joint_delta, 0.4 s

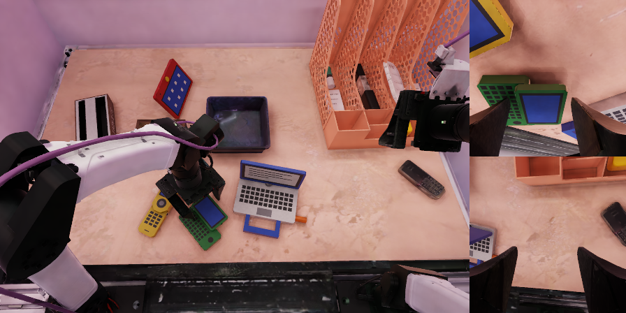R joints -10 67 67 -53 -12 -4, 281 -321 208, 60 10 -80, -1 -99 -13, 68. L joints -39 103 64 -50 1 -79, 213 89 27, -1 0 -100, 65 -76 0, 71. Camera -24 18 701, 48 -1 -88, -1 -100 0

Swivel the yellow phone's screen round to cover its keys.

R500500500500500500499 L502473537417492521501
